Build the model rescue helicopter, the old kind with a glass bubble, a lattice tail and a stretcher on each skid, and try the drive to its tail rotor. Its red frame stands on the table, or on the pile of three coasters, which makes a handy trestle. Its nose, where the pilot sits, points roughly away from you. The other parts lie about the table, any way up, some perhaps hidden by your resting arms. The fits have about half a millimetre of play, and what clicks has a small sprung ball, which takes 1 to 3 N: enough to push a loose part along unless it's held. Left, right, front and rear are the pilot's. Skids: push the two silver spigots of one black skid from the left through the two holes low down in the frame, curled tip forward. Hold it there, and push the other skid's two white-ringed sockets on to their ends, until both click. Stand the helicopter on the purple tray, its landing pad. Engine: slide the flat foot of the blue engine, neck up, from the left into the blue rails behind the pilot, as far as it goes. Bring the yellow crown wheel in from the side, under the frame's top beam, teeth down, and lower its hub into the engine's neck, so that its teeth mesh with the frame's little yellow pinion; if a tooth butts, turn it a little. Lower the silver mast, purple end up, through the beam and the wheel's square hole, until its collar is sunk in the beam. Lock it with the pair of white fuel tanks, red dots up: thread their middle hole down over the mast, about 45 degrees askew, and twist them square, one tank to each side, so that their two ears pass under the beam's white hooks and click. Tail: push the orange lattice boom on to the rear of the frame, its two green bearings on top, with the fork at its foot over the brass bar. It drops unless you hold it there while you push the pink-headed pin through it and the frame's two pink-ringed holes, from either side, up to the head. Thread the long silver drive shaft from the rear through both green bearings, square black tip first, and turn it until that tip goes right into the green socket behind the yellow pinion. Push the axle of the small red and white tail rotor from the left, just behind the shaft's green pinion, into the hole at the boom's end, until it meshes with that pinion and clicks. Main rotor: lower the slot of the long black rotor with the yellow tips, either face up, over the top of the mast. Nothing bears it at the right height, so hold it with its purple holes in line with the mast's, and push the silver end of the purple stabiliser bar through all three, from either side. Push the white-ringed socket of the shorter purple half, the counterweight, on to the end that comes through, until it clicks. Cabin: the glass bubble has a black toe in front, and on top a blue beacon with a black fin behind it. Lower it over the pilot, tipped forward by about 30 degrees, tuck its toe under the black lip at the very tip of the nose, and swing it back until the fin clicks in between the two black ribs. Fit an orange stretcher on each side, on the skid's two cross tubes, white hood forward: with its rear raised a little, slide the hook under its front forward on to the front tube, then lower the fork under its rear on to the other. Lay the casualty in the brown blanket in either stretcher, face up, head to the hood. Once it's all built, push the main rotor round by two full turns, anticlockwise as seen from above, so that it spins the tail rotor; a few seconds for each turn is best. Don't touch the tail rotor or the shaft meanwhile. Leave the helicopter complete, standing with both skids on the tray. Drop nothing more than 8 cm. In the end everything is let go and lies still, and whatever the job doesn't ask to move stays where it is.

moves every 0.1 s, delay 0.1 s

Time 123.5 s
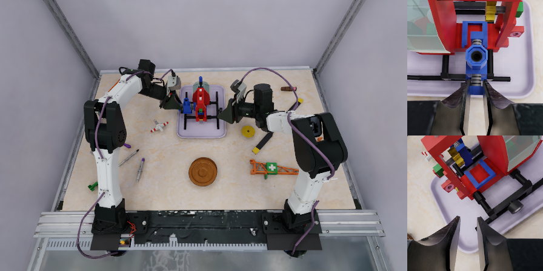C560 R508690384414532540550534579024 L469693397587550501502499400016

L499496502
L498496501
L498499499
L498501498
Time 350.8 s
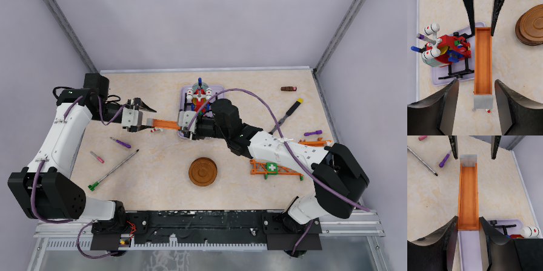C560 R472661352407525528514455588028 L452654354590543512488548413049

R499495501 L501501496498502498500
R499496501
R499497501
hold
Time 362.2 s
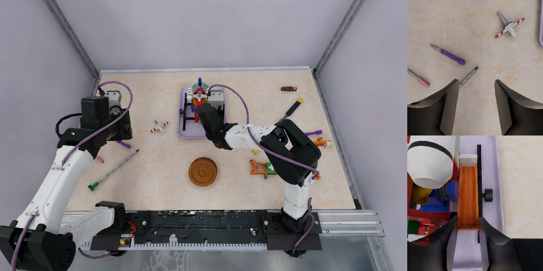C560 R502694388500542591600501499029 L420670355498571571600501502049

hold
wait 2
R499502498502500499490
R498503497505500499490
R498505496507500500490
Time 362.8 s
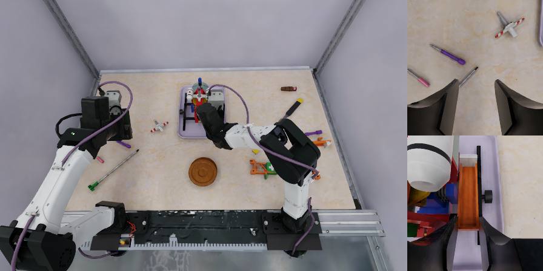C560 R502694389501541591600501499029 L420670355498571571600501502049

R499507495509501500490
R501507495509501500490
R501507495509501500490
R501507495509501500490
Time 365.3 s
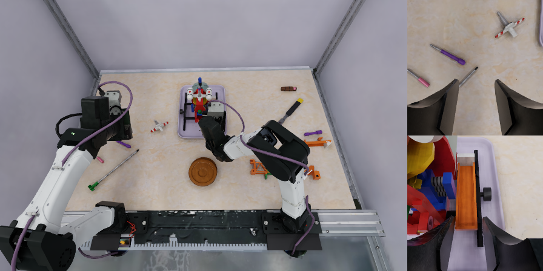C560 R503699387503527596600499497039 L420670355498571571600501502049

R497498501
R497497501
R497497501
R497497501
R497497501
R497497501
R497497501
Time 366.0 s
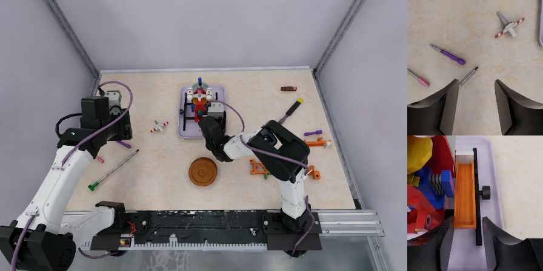C560 R503699387503527596600499497039 L420670355498571571600501502049

R498497501
R499497501
R500497501
R500498501
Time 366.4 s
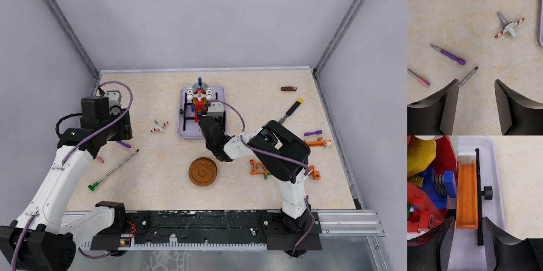C560 R502698387501527596600500499039 L420670355498571571600501502049

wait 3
R500496496
R500493492
R501487484
R501484477
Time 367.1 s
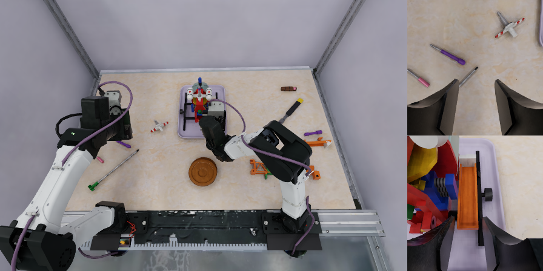C560 R502696386501526596600502499039 L420670355498571571600501502049

R501483471
R503484471499502497500
R508492474498501496500
R513499478496500494500
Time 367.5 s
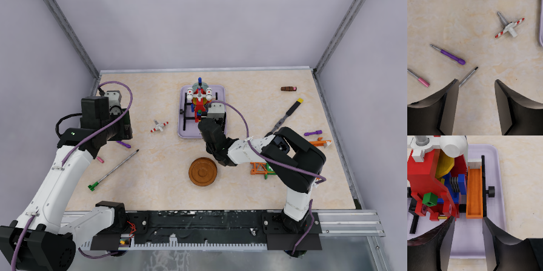C560 R500688379497525597600505502039 L420670355498571571600501502049

R522506484495499493540
R526508488494498493540
R533509492493496493537
R538509496492495492511
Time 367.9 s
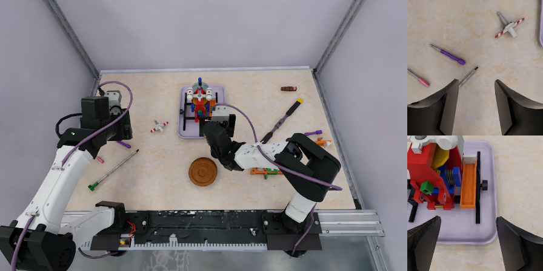C560 R505686373495527596600504504081 L420670355498571571600501502049

R544509503492496492507
R545510506491497492500
R541513506491497492500
R540515507491498492500
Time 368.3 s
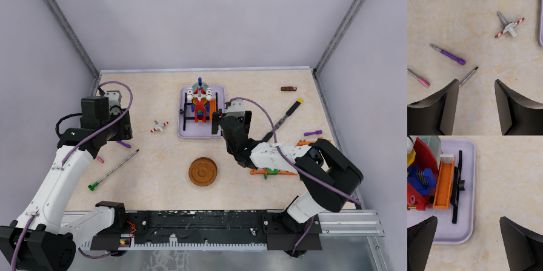C560 R518685376496531595600502503087 L420670355498571571600501502049

R540515509491498492500
R542514511492499493500
R530513507493499494500
R529512508493499495500
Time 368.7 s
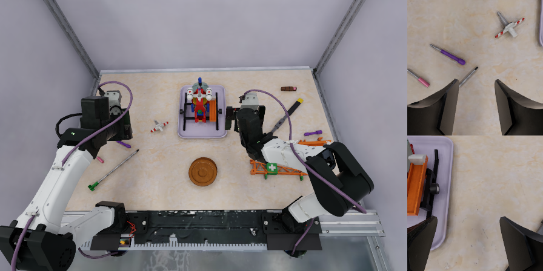C560 R532686380500536593600500500087 L420670355498571571600501502049

R529512510493499495500
R537511515493501495500
R530507514495501496500
R526505517496500497500
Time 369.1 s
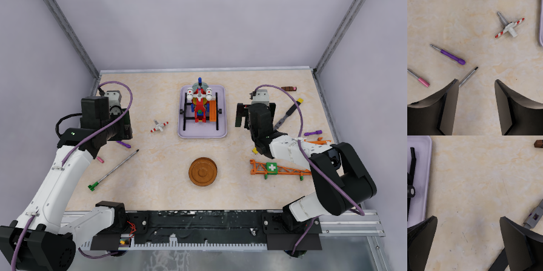C560 R545688384505541591600498496087 L420670355498571571600501502049

R525503521496499497500
R532502527496501497500
R527503523496501497500
R525506522496500497500
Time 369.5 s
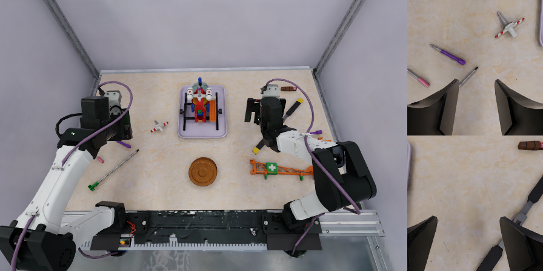C560 R553687388508542591600498493087 L420670355498571571600501502049

R525508523495499498500
R533507529495500498500
R527506524496500498500
R524506524496498498500
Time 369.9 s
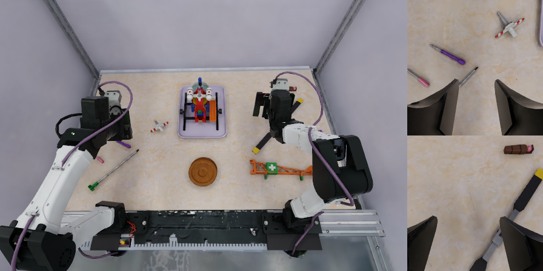C560 R562688394511544589599498489087 L420670355498571571600501502049

R524508525496497498500
R531508532496498499500
R527508525496499498500
R524508525496497499500
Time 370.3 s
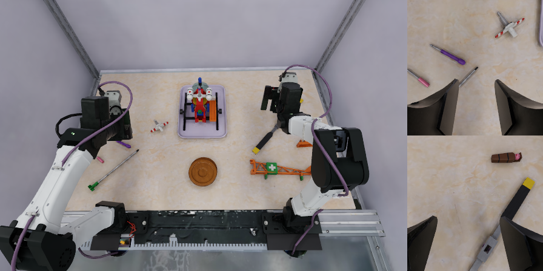C560 R571688401512545588599498487087 L420670355498571571600501502049

R523508527496495499500
R529508534497495499500
R526509526497497499500
R524511525496496499500
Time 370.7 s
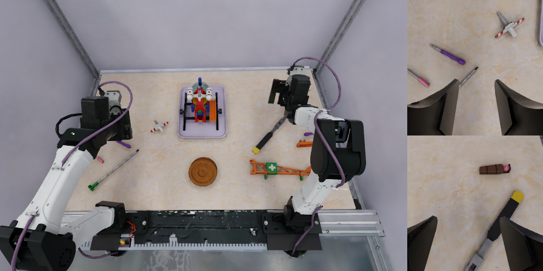C560 R580688409512546588599499487087 L420670355498571571600501502049

R521512528496493500500
R527511536497493500500
R524512527497494499500
R521514526497493499500
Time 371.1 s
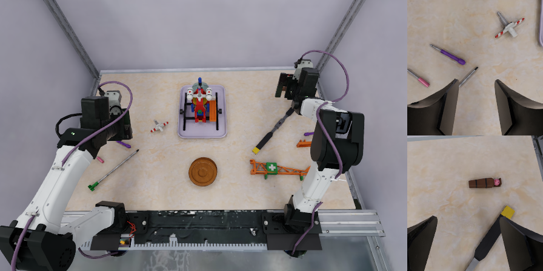C560 R588689417509547588599500489087 L420670355498571571600501502049

R517515530496491500500
R519513537498490500500
R517513527497492500500
R512517520496494500500
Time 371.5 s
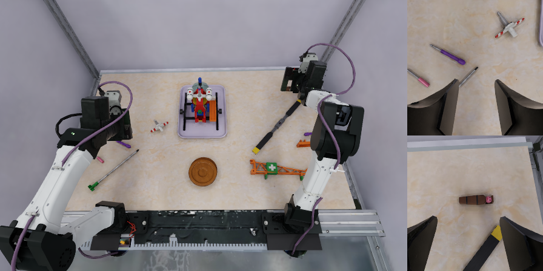C560 R595690428504547588600501495087 L420670355498571571600501502049

R506516519496495500500
R504515524498496499500
R505516521498497499500
R504520514497497499500
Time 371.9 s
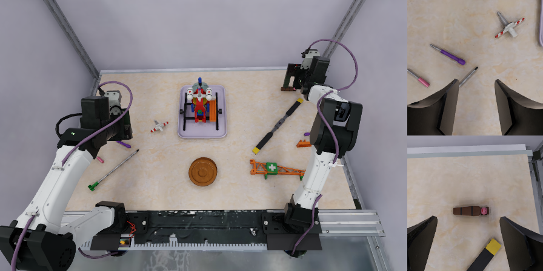C560 R596691432502547588600502497087 L420670355498571571600501502049

R502520510497497499500
R502520508498497499500
R501519508498498499500
R501519509499498498500
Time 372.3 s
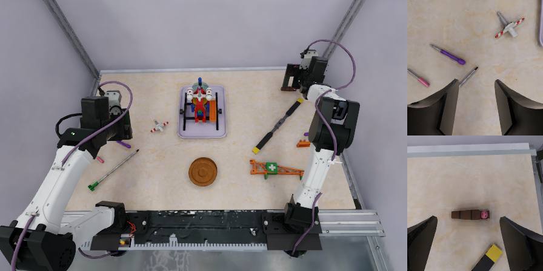C560 R596694434502549587600502497087 L420670355498571571600501502049

R501517510
R501514510500498498500
R501509510501498498500
R501506510501498498500
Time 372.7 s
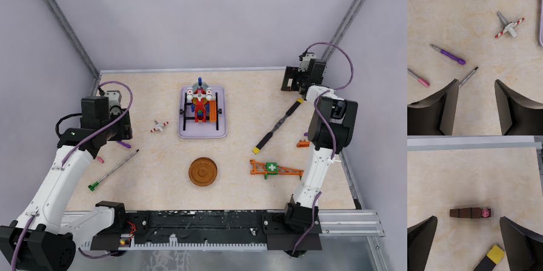C560 R596698434501551586600503497087 L420670355498571571600501502049

R501504510502498498500
R501504510502498498500
R501505509501498498500
R501506507501498498500
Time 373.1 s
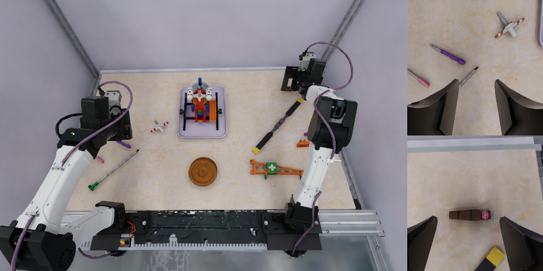C560 R597698435501550586600502497087 L420670355498571571600501502049

R500504504
R499501502
R499498502
R500498501
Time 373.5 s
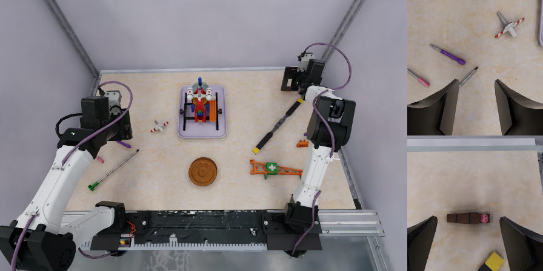C560 R597700437501550587600501499087 L420670355498571571600501502049

hold
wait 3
R500505500
R500510500500501500500
R500517500500502501500
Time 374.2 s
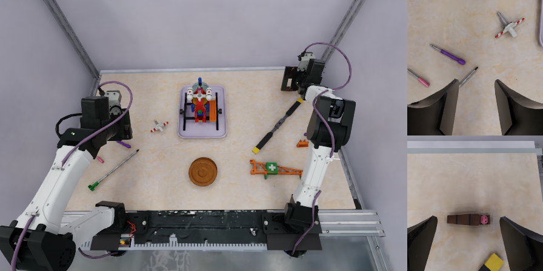C560 R597699437501549587600500499087 L420670355498571571600501502049

R500522499
R500524497499503501500
R500521495498503501500
R501518494498503501500
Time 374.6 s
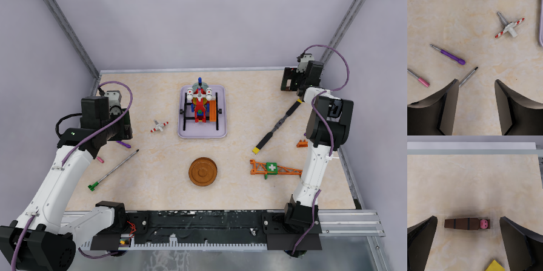C560 R597702439501547588600500499087 L420670355498571571600501502049

R501516493497503501500
R500517492496503502500
R500521492496503502500
R500524493496503502500
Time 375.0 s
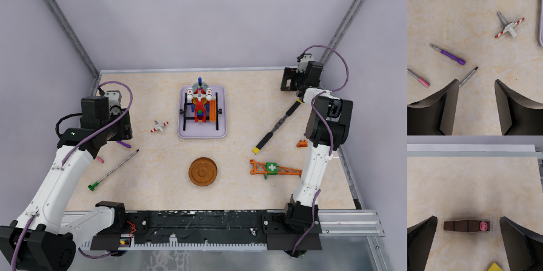C560 R597702439501546589600500499087 L420670355498571571600501502049

R500524493496503502500
R500524493496503502500
R500523494496503502500
R500520494497503502500
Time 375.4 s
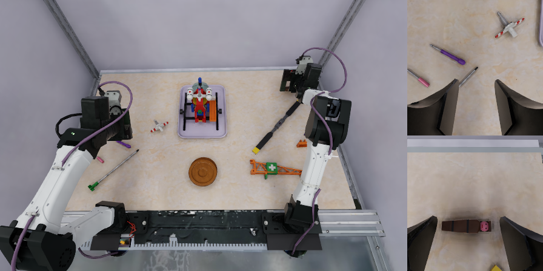C560 R597705439501547588600500499087 L420670355498571571600501502049

R500518494497503502500
R499514494497502502500
R499512494497503502500
R500512494497503502500
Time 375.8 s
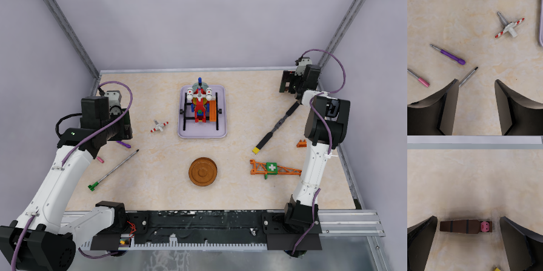C560 R597707439501547588600500499087 L420670355498571571600501502049

R500512494497503501500
R500511494497502501500
R500511494497502501500
R499509495
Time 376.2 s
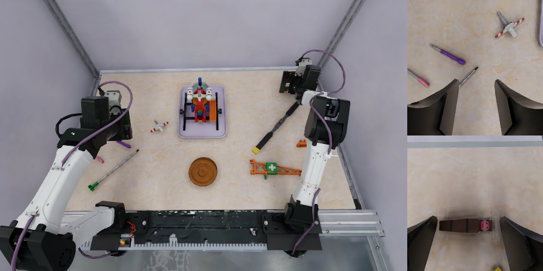C560 R598708439502548588600501498087 L420670355498571571600501502049

R499506497
R499502498
hold
hold
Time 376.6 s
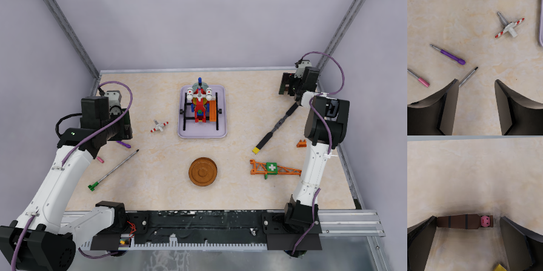C560 R598710438503549587600501496087 L420670355498571571600501502049

hold
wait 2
R500499500500500500460
R500498500500500500460
R500498500500500500460
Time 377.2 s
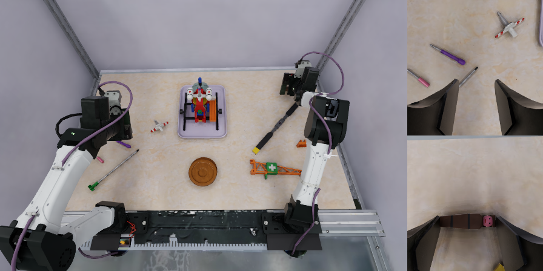C560 R597710438502549587600501496074 L420670355498571571600501502049

R500499500500500500460
R500499500500500500460
R500499500500500500460
hold
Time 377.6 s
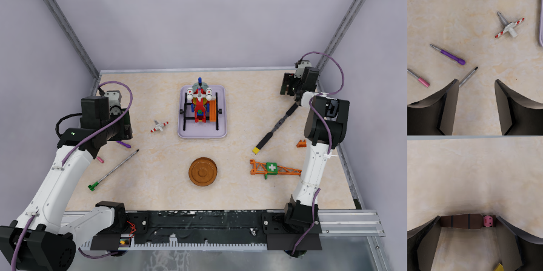C560 R597710438503549587600501496073 L420670355498571571600501502049

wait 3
R500491500
R500483500
R499471500
R499459500
R495459499500497499490
R491459501502494498490
R486461502503491497490
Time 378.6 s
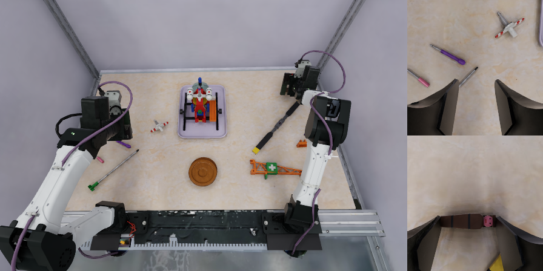C560 R596709435502554584600502497073 L420670355498571571600501502049

R482464501503489496490
R473465498501484496490
R466466494500480495490
R458466489500475495490
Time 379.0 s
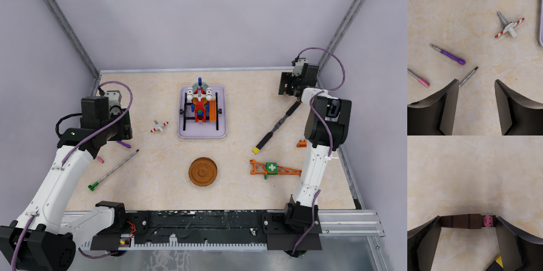C560 R592706434497557582600500504073 L420670355498571571600501502049

R454467486499472495490
R463471488500477497490
R462476485499476497490
R461480483499475498490
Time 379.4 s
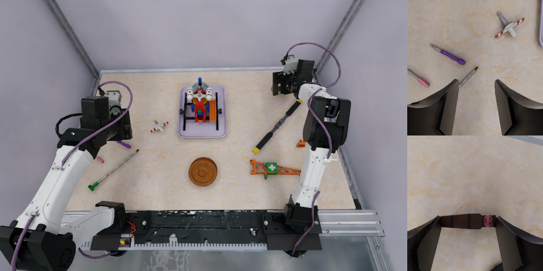C560 R580701430482560578597497525073 L420670355498571571600501502049

R467481485500479498490
R462477484500477499490
R458475483501475499490
R465477485501478499490
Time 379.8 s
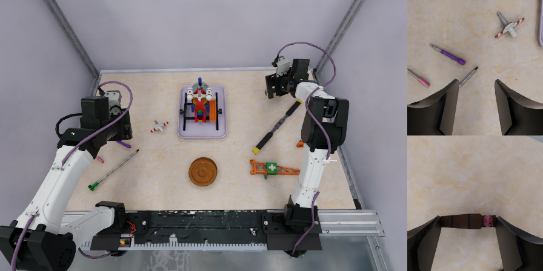C560 R571701426470563571591497542073 L420670355498571571600501502049

R461475484502476500490
R459473483502475501490
R466472487503478501490
R462469487504476502490
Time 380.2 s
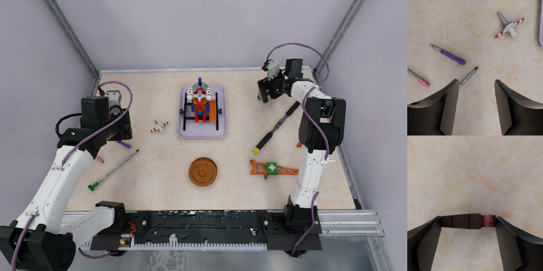C560 R560702420457567561581499558073 L420670355498571571600501502049

R458465488506474503490
R465464491506478503490
R460464489506476505490
R458465486506475505490
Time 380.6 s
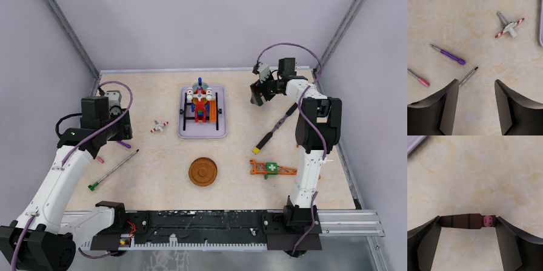C560 R550701416446568551569500573073 L420670355498571571600501502049

R464466488506478505490
R460468486506476506490
R457468483505475508490
R463469486505478508490
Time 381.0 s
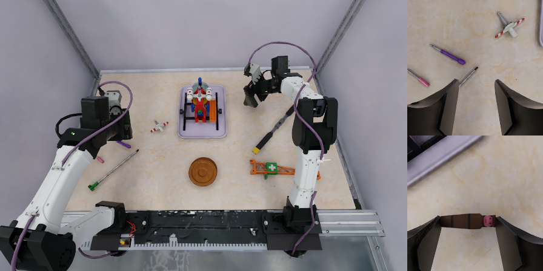C560 R541697412437566540554501584073 L420670355498571571600501502049

R459472484505477509490
R457477481503476509490
R463480483503478509490
R459481482502477510490
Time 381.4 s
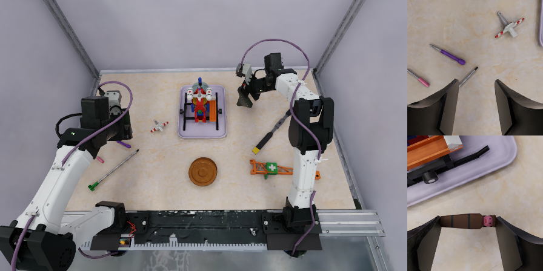C560 R530692408427562530537499593073 L420670355498571571600501502049

R457487478501476511490
R463491480499479510490
R460491478499480509490
R462489479499483509490
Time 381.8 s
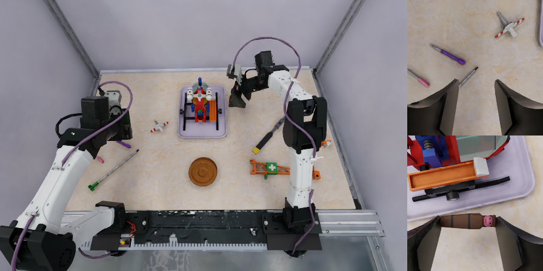C560 R519690404420558517520499598073 L420670355498571571600501502049

R464487480499485508490
R472488484499488508490
R476490488499490507490
R480493490498492506490
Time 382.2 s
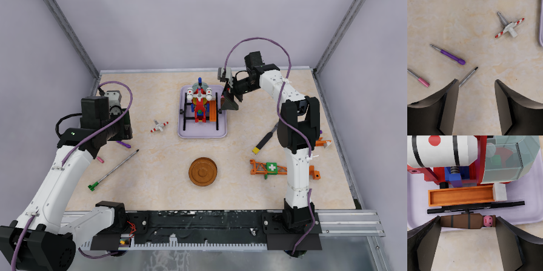C560 R510688400417556507508499600073 L420670355498571571600501502049

R481495491498493506490
R482495492498493506490
R485497494499494506490
R488499497499496506490
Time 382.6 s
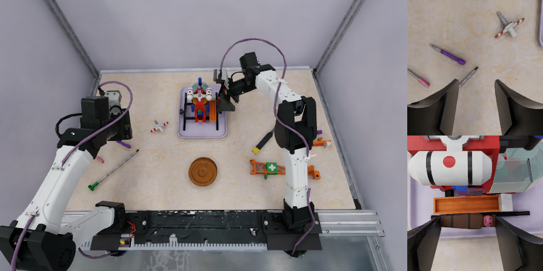C560 R506689398417556504504499600073 L420670355498571571600501502049

R490500498499496505490
R490502499499497506490
R490505499498497505490
R490504499498497505490
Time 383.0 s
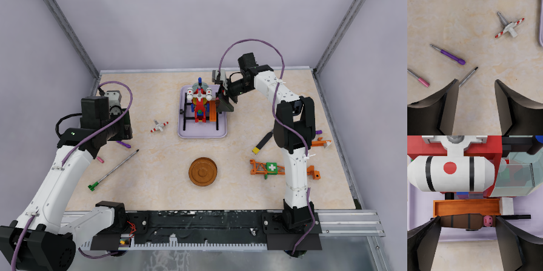C560 R505690398417555504503498600073 L420670355498570571600501502049

R492503497498497505490
R493501497498497505490
R494498497498497505490
R494498496497497505490
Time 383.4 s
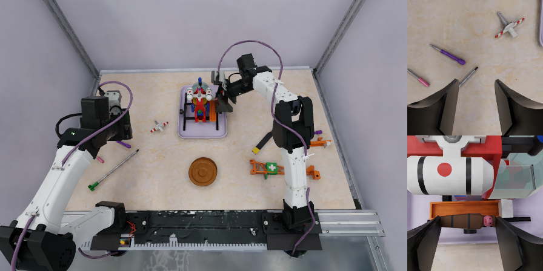C560 R504691399417555504503498600073 L420670355498570571600501502049

R494498496497497505490
R495498496498498505490
R496496498499498504490
R497493499
